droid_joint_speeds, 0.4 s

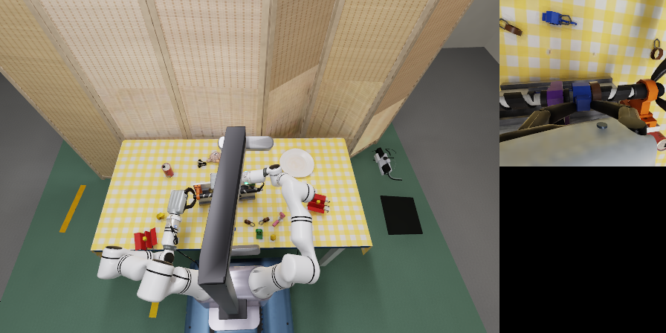R joints 88 -80 -3 -53 -125 57 42, 420 68 219, 1 16 -99, -7 98 16, 16, tips -7 80 131, -5 120 138, -14 89 85, -32 88 81, -51 93 79. L joints -21 -90 -13 -101 77 79 21, 409 185 195, 42 -72 -55, 85 10 52, 22, tips 13 73 133, 16 119 139, 20 86 84, 37 87 77, 56 94 73. Camera -163 -44 1365, 53 -3 -85, -5 -100 1

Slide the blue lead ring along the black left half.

[0.09, -0.06, 0.02, 0.01, 0.04, -0.09, 0.02, 1.00, 0.000, 0.000, 0.000, 0.000, 0.000, 0.000, 0.000, 0.000, 0.000, 0.000, 0.000, 0.000, 0.000, 0.000, 0.000, 0.00, 0.00, 0.00, 0.00, 0.00, 0.00, 0.00, 1.00, 0.000, 0.000, 0.000, 0.000, 0.000, 0.000, 0.000, 0.000, 0.000, 0.000, 0.000, 0.000, 0.000, 0.000, 0.000]
